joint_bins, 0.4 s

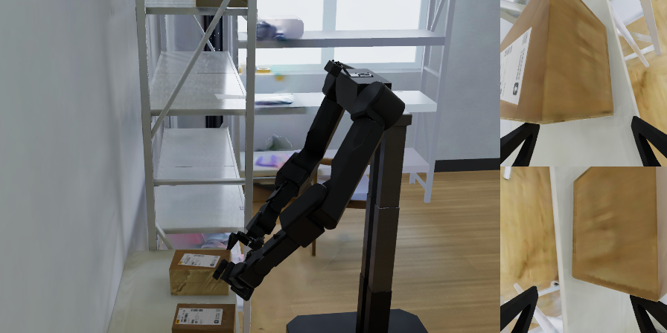R joints -22 1 58 -57 29 11 25, 431 88 55, 62 39 -68, 76 -9 64, 89. L joints 41 -33 -85 40 -11 -5 39, 475 239 60, 38 -71 -60, -77 12 -63, 92. Camera 554 1788 1030, -9 -93 -34, -100 10 0

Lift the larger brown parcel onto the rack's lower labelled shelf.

112 127 131 147 117 128 116 227 137 148 127 85 126 124 151 235
